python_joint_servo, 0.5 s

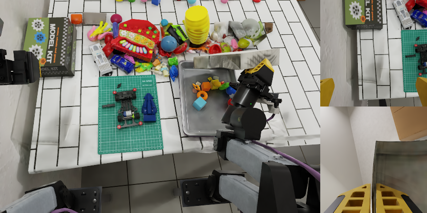R joints -7 73 10 86 25 110, 302 -336 269, 77 -52 36, 54 24 -81, 2. L joints 13 76 97 -83 5 11, 274 275 305, 47 1 -88, 1 -100 -1, 93. Camera 11 -1 695, 39 -10 -92, -8 -99 8
right.servo_j([-0.119, 1.266, 0.174, 1.500, 0.437, 1.913])
right.gripper.move(0.002)
left.servo_j([0.219, 1.329, 1.686, -1.441, 0.093, 0.187])
left.gripper.move(0.093)

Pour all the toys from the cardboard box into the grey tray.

right.servo_j([0.267, 0.780, 0.276, 0.833, 0.496, 1.560])
right.gripper.move(0.001)
